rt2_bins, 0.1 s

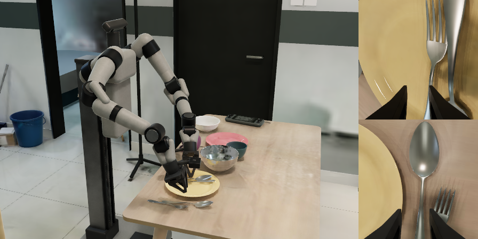R 476 -386 74, 39 23 -89, 20 -97 -16, 26. L 448 -226 47, 22 -53 -82, -31 76 -57, 21. Camera 921 -1650 840, -32 88 -34, 94 35 0

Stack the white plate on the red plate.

0 128 128 128 128 128 128 178 125 134 139 128 128 128 193
